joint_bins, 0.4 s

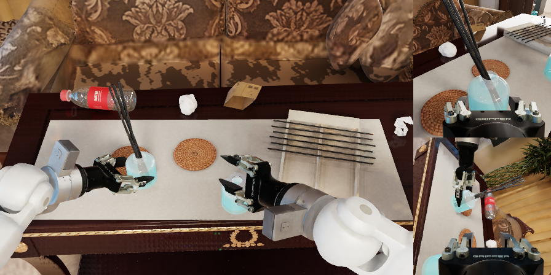R joints 4 36 -35 116 9 -29 -24, 587 -17 190, 71 59 -38, 51 -8 85, 46. L joints 1 -39 32 -77 -57 28 29, 701 169 54, 58 -63 -52, -73 -68 0, 68. Camera 8 -3 886, 69 2 -72, 1 -100 -2

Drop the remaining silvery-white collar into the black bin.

103 127 151 136 174 96 156 132 124 119 131 141 111 131 87 142
